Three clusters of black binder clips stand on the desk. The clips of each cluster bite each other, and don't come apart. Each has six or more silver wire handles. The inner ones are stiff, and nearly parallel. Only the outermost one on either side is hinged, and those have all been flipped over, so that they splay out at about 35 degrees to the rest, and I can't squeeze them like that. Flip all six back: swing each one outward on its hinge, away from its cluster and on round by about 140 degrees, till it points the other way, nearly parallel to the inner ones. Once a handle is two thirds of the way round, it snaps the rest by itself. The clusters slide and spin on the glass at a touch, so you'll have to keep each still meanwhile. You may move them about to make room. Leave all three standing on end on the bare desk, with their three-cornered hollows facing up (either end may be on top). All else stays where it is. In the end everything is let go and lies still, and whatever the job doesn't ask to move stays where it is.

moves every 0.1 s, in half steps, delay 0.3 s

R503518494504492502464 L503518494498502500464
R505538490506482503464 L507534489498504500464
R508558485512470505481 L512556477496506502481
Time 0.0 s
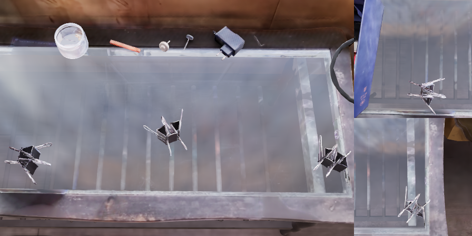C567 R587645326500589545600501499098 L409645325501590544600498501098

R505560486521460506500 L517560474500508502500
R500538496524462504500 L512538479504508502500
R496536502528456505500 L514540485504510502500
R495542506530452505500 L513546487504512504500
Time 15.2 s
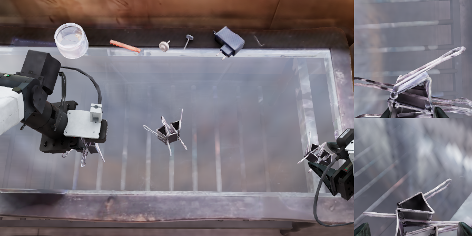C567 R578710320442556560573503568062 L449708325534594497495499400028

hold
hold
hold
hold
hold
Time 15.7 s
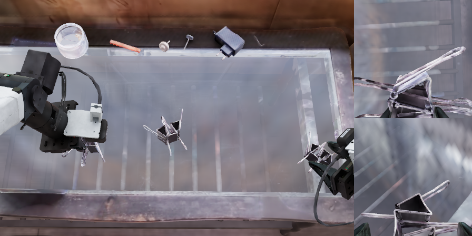C567 R578710320442555560573502568062 L450708325534594498495499400028

R500502500498500500460 L500500498500500502519
R500502500498500500460 L500500498500500502519
R500502500500502500470 L498500500500500502513
R500502498500502500486
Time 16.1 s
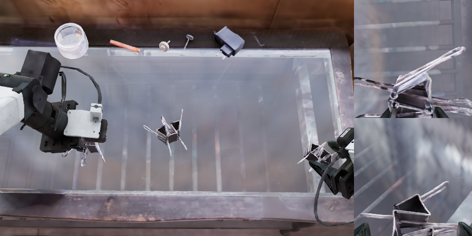C567 R578710321442555560573502568043 L450708325534594498495499400032

R500502498498502500486
R498502498498500500486
L502480502504500498517
L504466504510502497517
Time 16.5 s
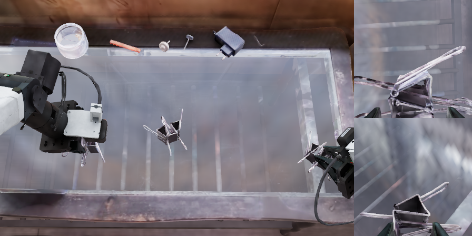C567 R578710321442555560573502568027 L449709325534594498495499400045

L503462506510500497509
L503452508515500495500
L503452510517500496500
L503454510517500496500
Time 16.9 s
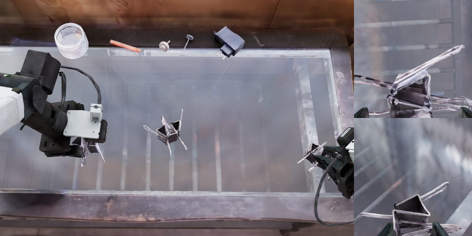C567 R578710321442555560573502568027 L449707325534594498495500400062

L503456508514500497500
L503460508512500497500
L503462508512500497500
L503462508512500497500
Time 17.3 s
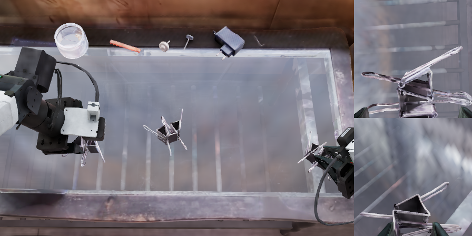C567 R578710321442555560573502568027 L449703326535594504495506400062

L503462510514500497500
L503468508512500497500
L501472508510500497500
L501478508508500497500
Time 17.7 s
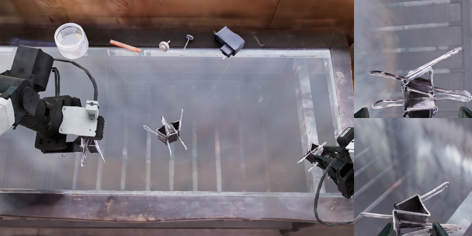C567 R578710321442555560573502569027 L450700326535593506495509401062

L501480508506500497500
L501480508506500497500
L503480508506500497500
L503482506506500497500
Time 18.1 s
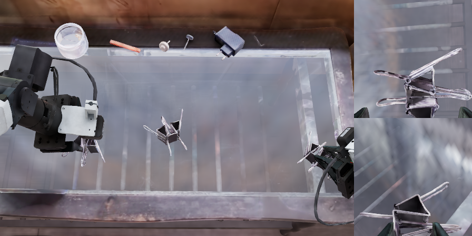C567 R578710321442555560573502568027 L450699326535593507495510401062

L504486504
L502492502
hold
hold
hold
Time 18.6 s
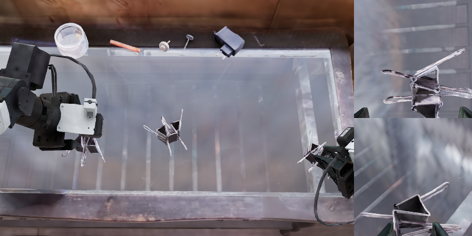C567 R578710321442556560573502568027 L450697327536593510495513401062

hold
hold
hold
R492496499500494500490 L530498501498502496460
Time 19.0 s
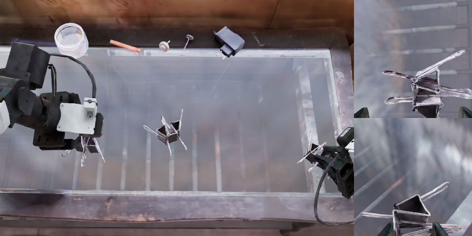C567 R578710321442556560573502568027 L450697327536593510495513401062

R482492500500488500490 L560494504497504492460
R480490502500486500490 L562494504495502491460
R474490503500480500490 L574498507493500489478
R471490507502476500490 L576506508489498489491
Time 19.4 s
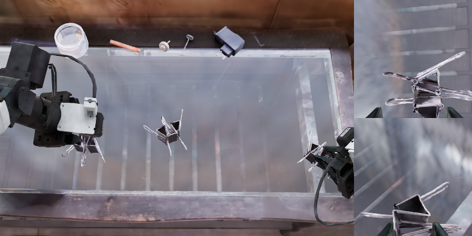C567 R577710320442556559572502569027 L453695327538592510493514401023

R465490510504472500490 L585506511489498487500
R471490511506476501490 L571506509491498489500
R471490511506476503490 L571506511491496487500
R469490513506474503490 L577508514491496487500
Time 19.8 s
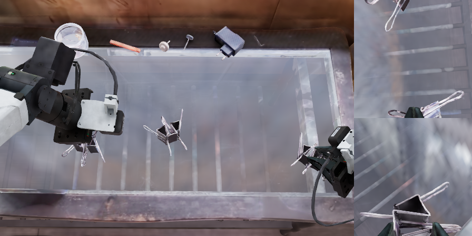C567 R572710320436557551564503577027 L465694327543590505490511401000

R462490514506470503490 L589510515491498487500
R469490511506474503490 L575510512493498489500
R469490509506474505490 L575510512491496487500
R469490511504474504490 L577512514491496487500
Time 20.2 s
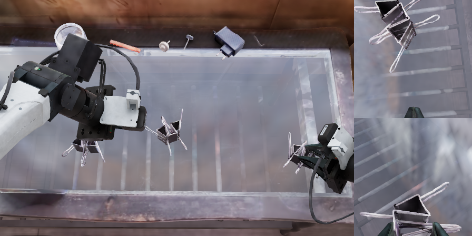C567 R568710321431558544555503583027 L475693328548588503489509401000

R461492512504470504490 L591516517491498485500
R467492509504476504490 L577516512493498487500
R467492507504476504490 L577518512493498487500
R467492509503474506490 L581518514493498487500
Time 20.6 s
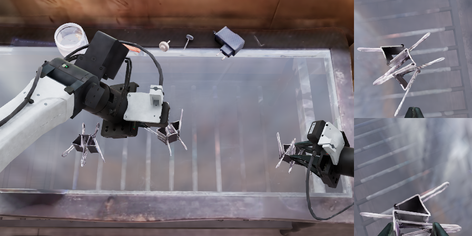C567 R562710322425558533542502591027 L489693329554584499488506401000

R461492510503470506490 L595522518491500485500
R467492509503476506490 L579522514493500487500
R465492505501476506490 L577526512493498487500
R463492504501474506490 L579528514493498487500
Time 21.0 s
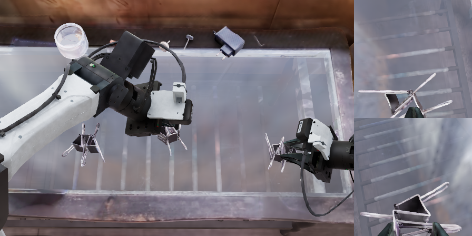C567 R557710323422558523530502595027 L501695330558581495487504401000

R461492508501472506490 L589530517493500485500
R467492507501476506490 L579530512493500487500
R467494505499476506490 L565530511493500487500
R465494505499476506490 L555528512495498489500
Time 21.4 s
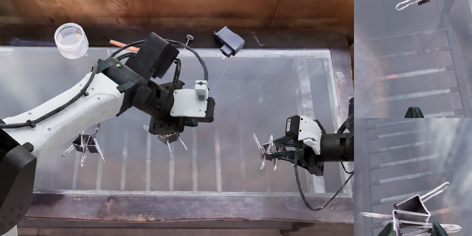C567 R551710323419558513517501599027 L513697331563577492486502401000

R465496507499476506490 L553526513497498490500
R468496503499478506490 L547526509497498492500
R478496502499484506490 L537524508497500494500
R480498500497486506490 L525520509
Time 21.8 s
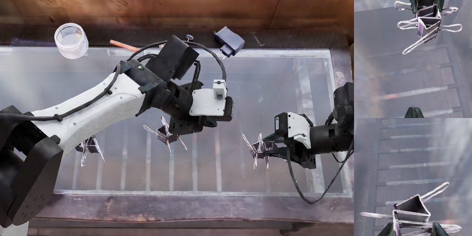C567 R546710324418558503504501600027 L521700332567574490485500401000

R480498502497486506490 L517518508
R478500502497486506490 L512520505
R478500502497486506490 L510520505
R478500500497486506490 L510522505
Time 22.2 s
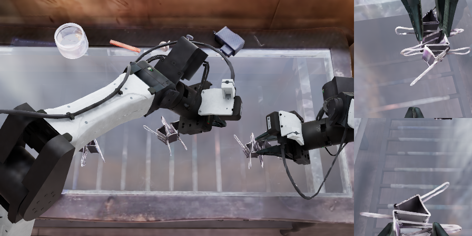C567 R543710324418557497497501600027 L525700332568572489484499401000

R484500500496488504490 L510522505
R490502501498492504490 L508520505
R494504499498496504490 L506512503
R496504500 L504502502
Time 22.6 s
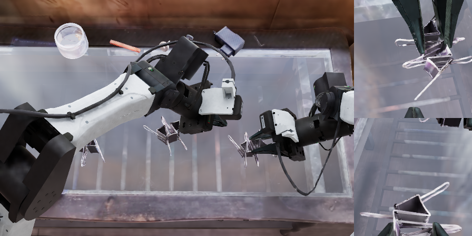C567 R540710325418557492490500600027 L525701333569572489485499401000

R496504500
R496504500
R496504500
R496504500
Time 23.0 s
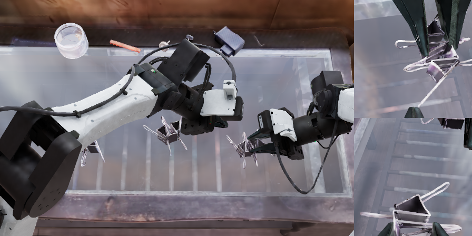C567 R540710325418557491489500599027 L526703333569572489485499401000

R496504500
hold
hold
hold
